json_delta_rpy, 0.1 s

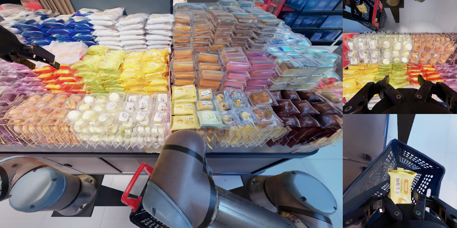R -13 -34 -148, 0 0 -100, -99 -11 0, 72. L 374 479 569, 46 1 -89, 0 100 1, 88. Camera -44 1 813, 62 1 -79, 1 -100 0

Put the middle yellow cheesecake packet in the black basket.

{"right": {"position": {"x": -0.7, "y": 0.3, "z": -25.4}, "grip": 0.81}}
